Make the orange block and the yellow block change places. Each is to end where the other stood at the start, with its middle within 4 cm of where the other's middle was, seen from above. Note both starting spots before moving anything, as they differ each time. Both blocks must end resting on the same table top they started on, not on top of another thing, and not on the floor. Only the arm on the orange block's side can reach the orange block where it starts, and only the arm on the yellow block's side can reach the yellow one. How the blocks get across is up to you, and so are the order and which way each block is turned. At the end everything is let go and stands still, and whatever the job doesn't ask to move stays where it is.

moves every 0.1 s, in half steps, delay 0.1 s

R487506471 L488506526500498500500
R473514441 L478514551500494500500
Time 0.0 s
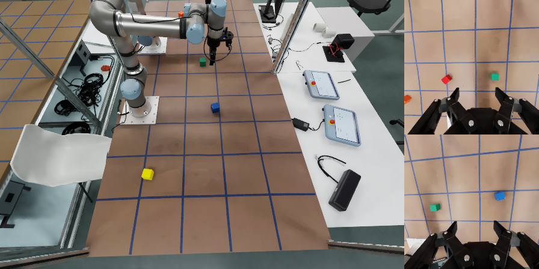C561 R512679481493599510498509400089 L511677599502600503501503400089

R452524396499502498500 L458524596500490500500
R434532358 L442532632500484500500
R420540331 L431540660499478498500
R409544314496502498500 L422546675499474498500
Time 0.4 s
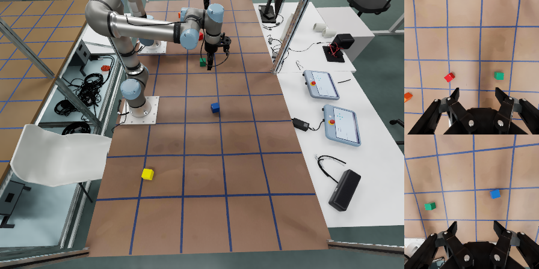C561 R507682471493599509497509400089 L507679609501600503505503400089

R402546307496504498500 L420548683497470499500
R398548304496504498500 L418550687497468499500
R396548304496504498500 L416550688497466499500
R396550304496504498500 L414552689497464499500
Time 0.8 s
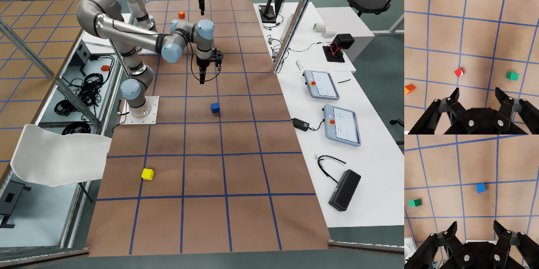C561 R496687448494599508496508400089 L498685630501600503516503401089

R394550305495504496500 L414552689500462500500
R392550306495506496500 L414552689500460500500
R391550307495506496500 L414552689500460500500
R388550306495506496500 L414552689497458499500
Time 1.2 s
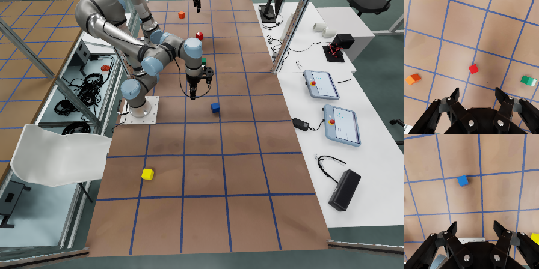C561 R484693424496600507494506400089 L488691653501600502531502405089

R386552307494506499500 L414554689497458499500
R384552308494504499500 L414554689497458499500
R383554309494504499500 L414556689497458499500
R381554310496504498500 L414558689498460501500
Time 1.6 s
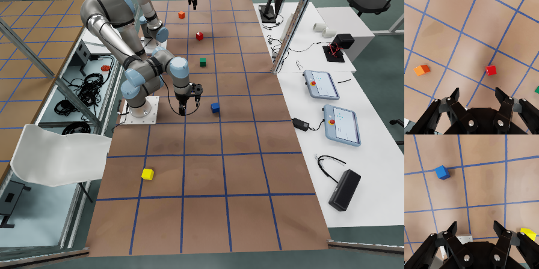C561 R471699400497600505492504400089 L478698676500600501547501412089

R380556313495504496500 L414560689498460501500
R379556314495504496500 L414560689498462501500
R377558315496504498500 L416562688500462500500
R375560316496504498500 L416564688499464498500
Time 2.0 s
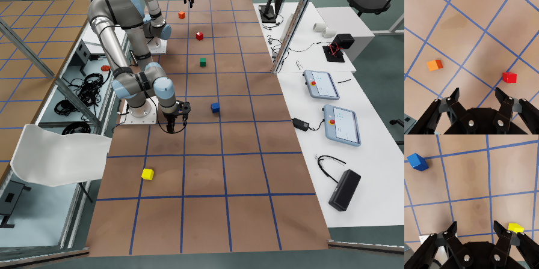C561 R457706378498600503490503401089 L468705699500600501561501421089

R374564317496504498500 L416566688499466498500
R373566320496504498500 L416568688499468498500
R373570320 L417574685500472500500
R374572322 L418578684500474500500
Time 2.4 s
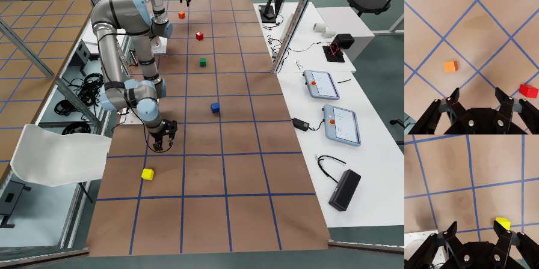C561 R442713356499600502488501401089 L459713721500600500572500431089

R381576334497502499500 L423582669500482500500
R387580347 L429584656500488500500
R406576374 L443578624500494500500
R425572401 L455572598
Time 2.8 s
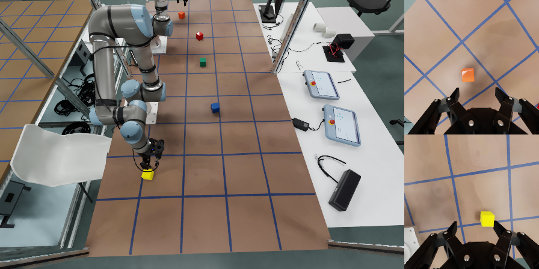C561 R428722336500600501488501401089 L450722741500600500578500437089

R450552434 L470552566
R469534458 L482534539
R484520477 L490518522
R493508488 L496508512
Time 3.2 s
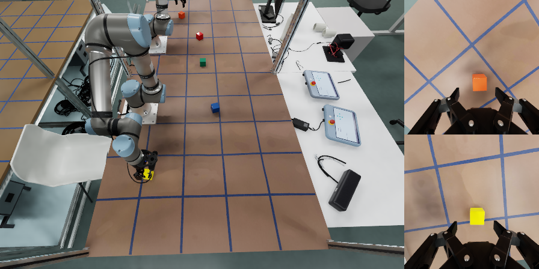C561 R421729326500600500487500401089 L445729750500600500578500438089

R496504493 L497504507
R498500497 L499502506
R500500496
hold
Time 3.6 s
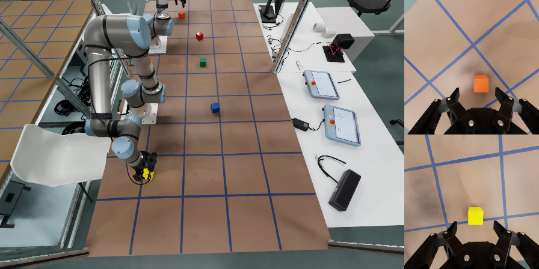C561 R421730325500600500487500401089 L445730751500600500578500438089

hold
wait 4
R497518502500502500500 L506510480500498500500
R494538501499504498500 L512520462
R492560502 L514546458500496500500
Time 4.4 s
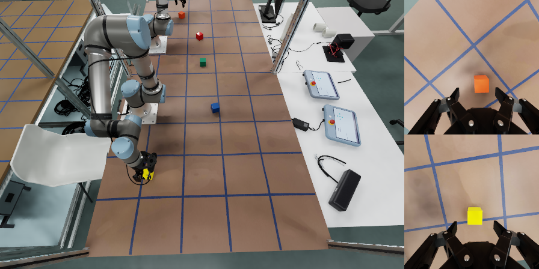C561 R420730325500600500487500401089 L445731751500600500578500438089

R493578504501506497500 L515568460
R495580503 L511580472
R498578504 L507586481
R498566504 L503576489
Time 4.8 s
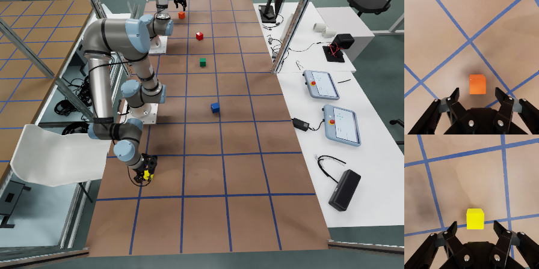C561 R420738325500600500485500401089 L447737747500600500579500439089

R499556503 L502564492
R499542503500500500460 L501546494500498500460
R499532503500500500460 L501534497500498500460
R499520503500500500460 L501522497500498500460
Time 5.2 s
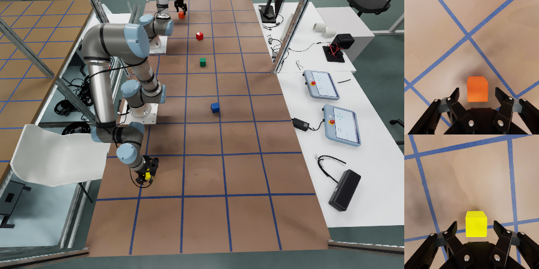C561 R420745325501600500485500401089 L447745746500600500579500439089

R499514503 L501514497
R499508503500500500460 L501508497500500500460
R499506503500500500460 L501504497498500501460
R500484504501500502460 L502484496498500501460
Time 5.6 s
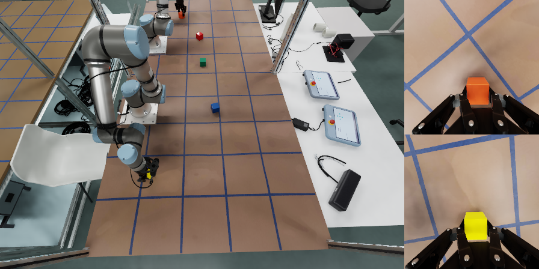C561 R420747325501600499485500401049 L447747746500600500580500440049

R501462506501500502460 L501462494498500501460
R507434512501500502460 L506434487498500501460
R512410516 L510408482
R518412522 L513410476
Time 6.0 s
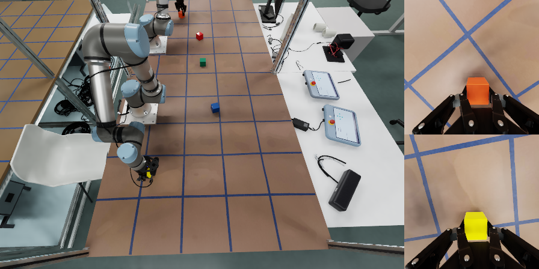C561 R420743326500600500485500401049 L447744745500600499580500440049

R520420525 L515418472
R515444521 L512442478
R511464514 L509462485
R507478507 L505478492
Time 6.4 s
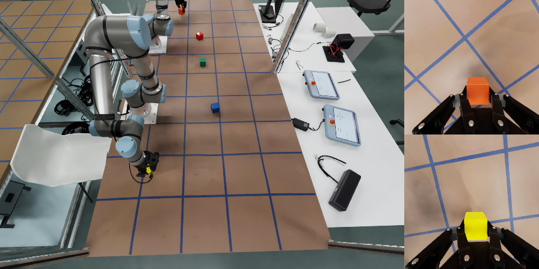C561 R422734328500600500485500401049 L449734742500600499580500440049

R505488504 L502486496
R501492502 L502490499
R500496500 L500494500
hold
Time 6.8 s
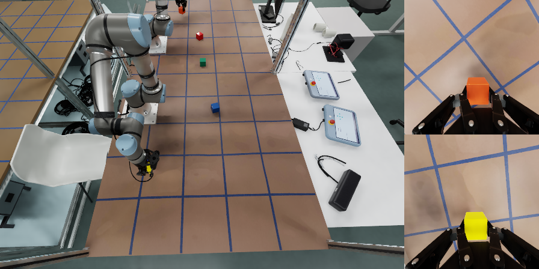C561 R423732329500600500485500401049 L449732741500600499580500440049

hold
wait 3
R516486523 L511488479
R533472546 L520474457
R564464590 L541466414500502500490
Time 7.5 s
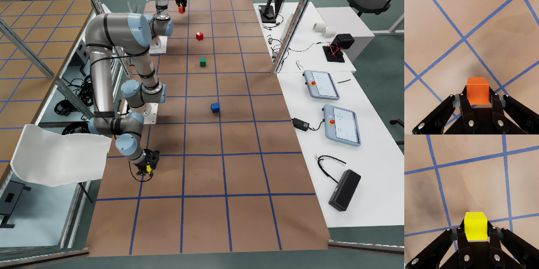C561 R423731330500600500485500401049 L450732741500600500580500440049

R590462628 L556462377500504500490
R608470657 L567470346500510500490
R620478675502498499490 L574478326500514500490
R622488688 L573486314500520500490
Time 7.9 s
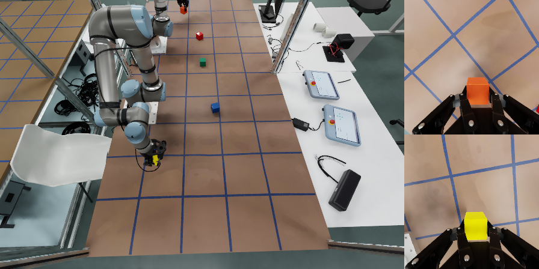C561 R433727342500600500485500401049 L456727728500600500579500438049

R626494693502496499490 L572494308500522500490
R623500697500494500490 L567498304499526498490
R623502697500494500490 L563500301499528498490
R620502699500494500490 L558500300499530498490
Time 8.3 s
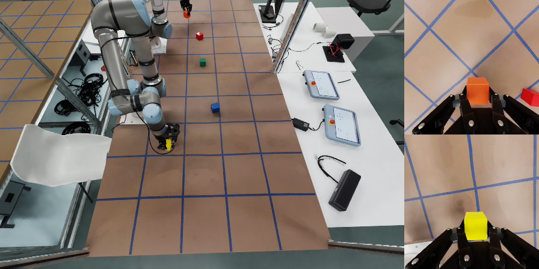C561 R448726364500600500486500401049 L465726706500600500573500431049

R618502700500494500490 L554502298500530500490
R616502701500494500490 L549502296500532500490
R615502702500494500490 L543502295498534501490
R613502703502494499490 L538502294498534501490
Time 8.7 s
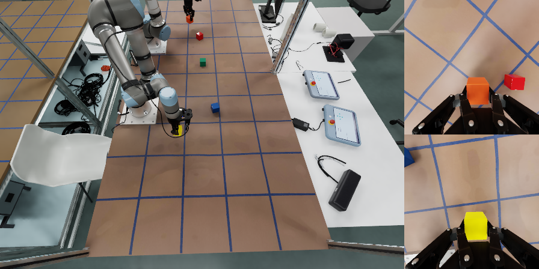C561 R463726388500600499489499401049 L472726682501600500564500423049

R611502704503492501490 L532502292498536501490
R610502705501492502490 L527502291500536500490
R608502706500492500490 L522502292500538500490
R608500706500492500490 L515502291500538500490
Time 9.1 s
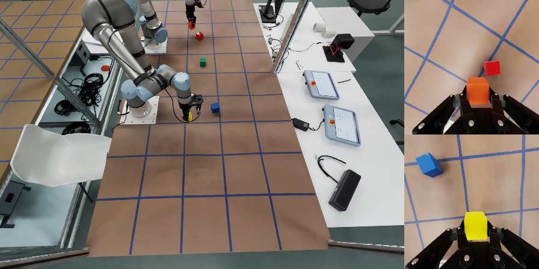C561 R477726412500600500492500400049 L477726658500600500551500414049

R606500707500494500490 L510502292500538500490
R604500708500494500490 L506502292500536500490
R603500709500494500490 L502502292500536500490
R601500710500494500490 L494502292500536500490
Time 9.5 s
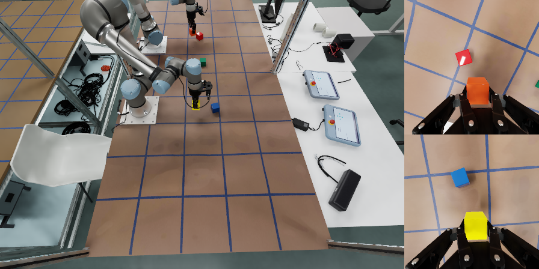C561 R490726436500600500495500400049 L479726633501600500537500407049

R599502711500494500490 L492500292500534500490
R597502711500494500490 L485500293500534500490
R595502712500494500490 L483500292500532500490
R593502713500494500490 L476500294500532500490
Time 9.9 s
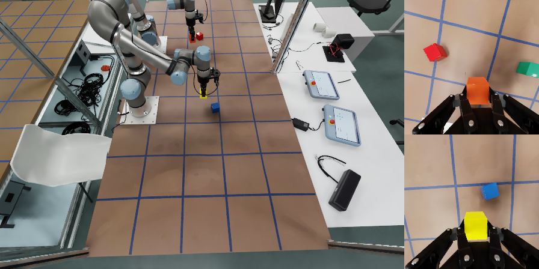C561 R502726460500600500497500400049 L478726608501600500524500403049

R592502714500494500490 L472500294500530500490
R588502716500494500490 L467502293500528500490
R588502716 L462502293500526500490
R585504718 L459506295500522500490
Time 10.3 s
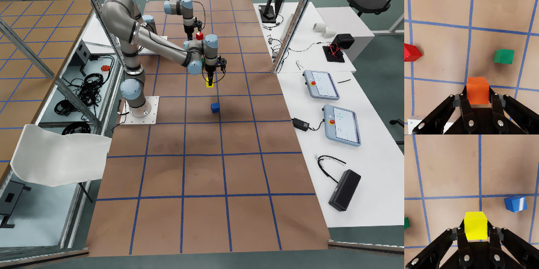C561 R514726486501600500499500400049 L475726584501600500511500401049

R584504716501496502490 L454510296500518500490
R581514716 L450520301500512500490
R578524715 L448532304500508500490
R569546700 L451554328
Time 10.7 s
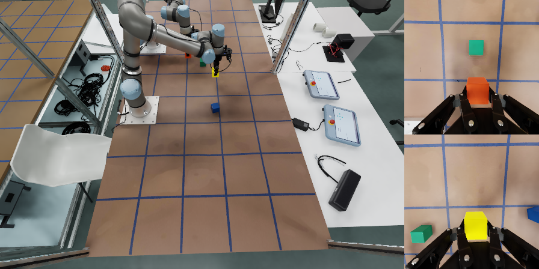C561 R524726511500600500501500400049 L470727559501600500503500400049

R561566683 L453572351
R544586637 L466586394
R529602597 L476596430
R518598559 L485588460
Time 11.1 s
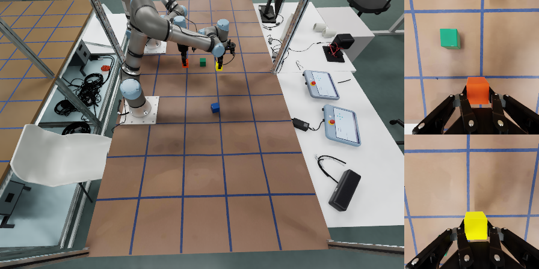C561 R532733532500600500501500400049 L465734541501600500502500400049

R508588532 L490578480
R503568517 L492560491
R501548509 L495544496
R498532504 L496530498
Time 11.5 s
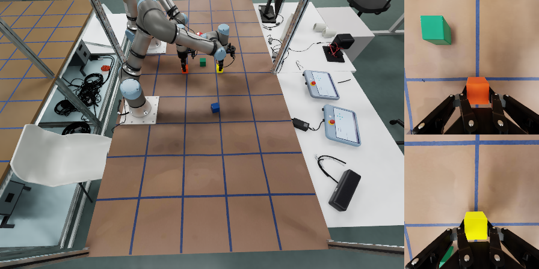C561 R534743538500600500501500400049 L464743537501600500502500400049

R495520503 L497518499
R496510500500500500540 L497508499501500502540
R496504500500500500540 L498502501501500502540
R496500500500500500540 L497500502501500502540
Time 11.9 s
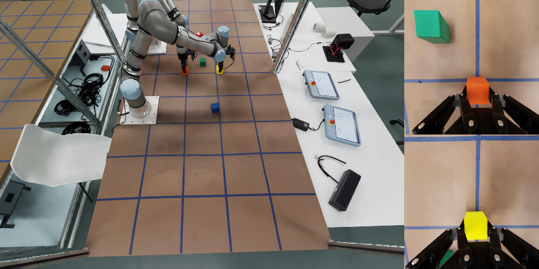C561 R534746538500600500501500400049 L464746537501600500502500400049

R496500500500500500540 L498500501501500502540
R498498501500500500533 L498500501500500500534
R498498501500500500516 L498500501500500500518
hold
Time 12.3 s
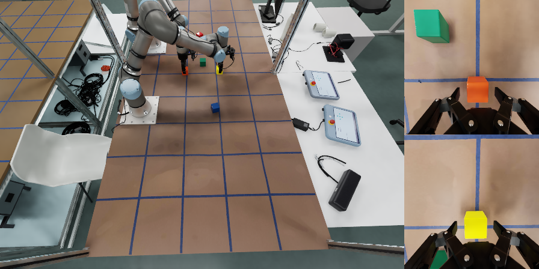C561 R534746538500600500501500400089 L464746537501600500502500400088

hold
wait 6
R502470499 L500470500
R501440497 L500440500
R494402471 L508402528
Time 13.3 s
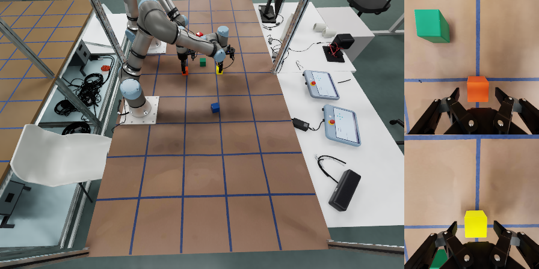C561 R534745538500600500501500400089 L464745537501600500502500400088

R487372445 L517374558
R463386401 L543388600
R440408368 L564412634
R403442353 L597444647
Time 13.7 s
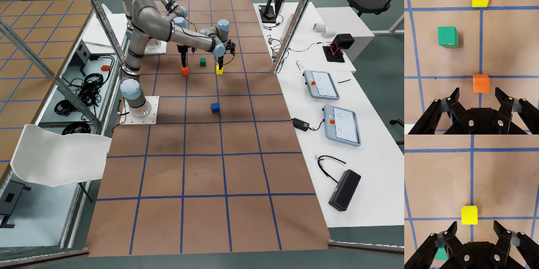C561 R532732532500600500501500400089 L466732543501600500502500400088

R377468350 L622468648
R348484371 L650484629
R325494391 L672492608
R309500430 L689498571
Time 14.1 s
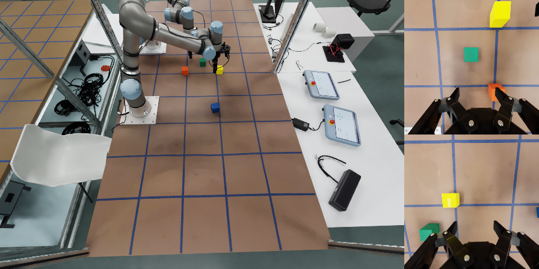C561 R519727515500600500501500400089 L480727560501600500502500400088

R297502460 L702500542
R296504504 L704502499499500503500
R297504536498500501500 L703502467
R310504577 L689504426
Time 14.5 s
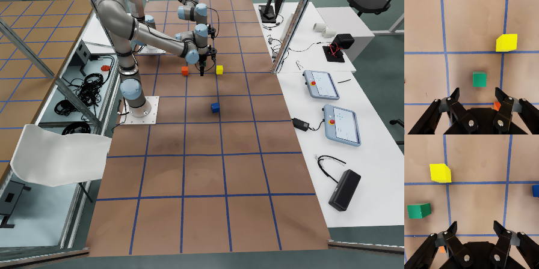C561 R495726510500600500501500400089 L503727566501600500502500400088

R323502606 L677504394
R354502625 L644504372
R380502637 L618504359
R412502624 L585504370
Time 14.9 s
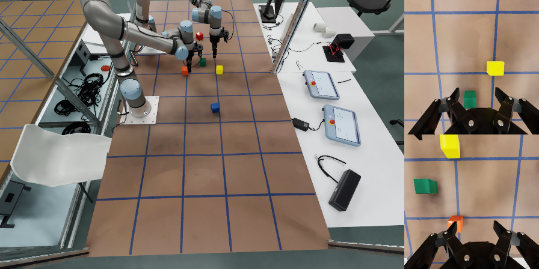C561 R474726521500600500501500400089 L525727555500600500502500400088

R439502610 L558504384
R464500579 L536504417
R479500550 L520504448
R489500528 L510504470
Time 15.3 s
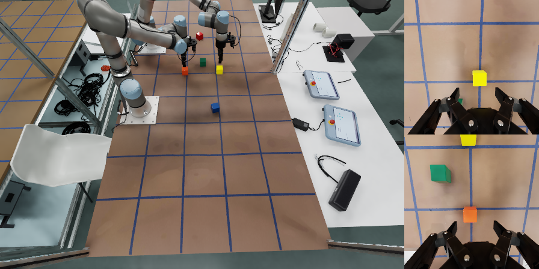C561 R465726534500600500501500400089 L533727542500600500502500400088

R497500514 L505502485
R500502507 L502502492
L500502496
hold
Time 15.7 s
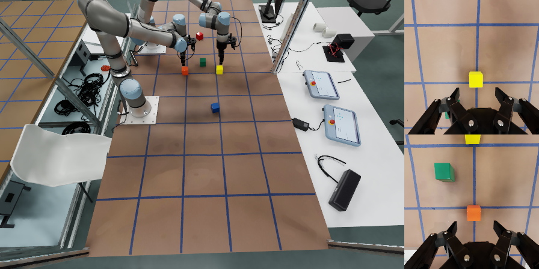C561 R464726537500600500501500400089 L534727539500600500502500400088

hold
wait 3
R502522499 L500524500
R503544501 L499546498
R501572502 L499574498
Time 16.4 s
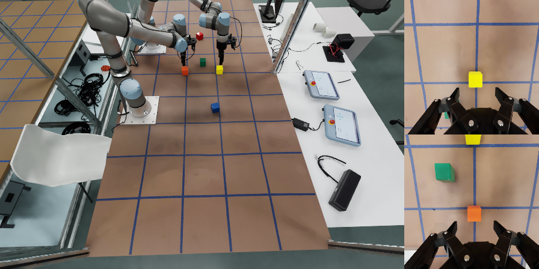C561 R465727537500600500501500400089 L534728539500600500502500400088

R501594502 L499592498
R499596503 L500596500
R498594501 L498592501
R497580499 L498578501
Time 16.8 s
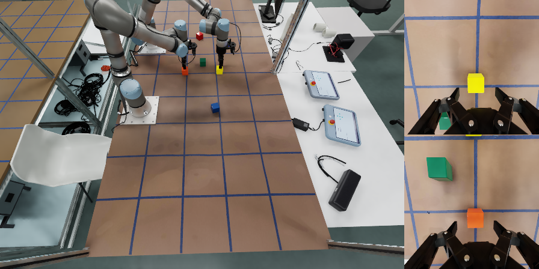C561 R465737537500600500501500400089 L534737538500600500502500400088

R497566499 L498564501
R497548499500500500460 L500548500500500500460
R497536499500500500460 L500534500500500500460
R497522499500500500460 L500522500500500500460
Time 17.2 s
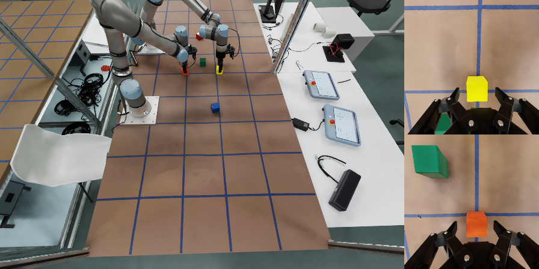C561 R465745537500600500501500400089 L534745538500600500502500400088

R497514499 L500512500
R497508499500500500460 L500506500500500500460
R496506498500500500460 L500504500500500500460
R498484497501500502460 L499482503500500500460
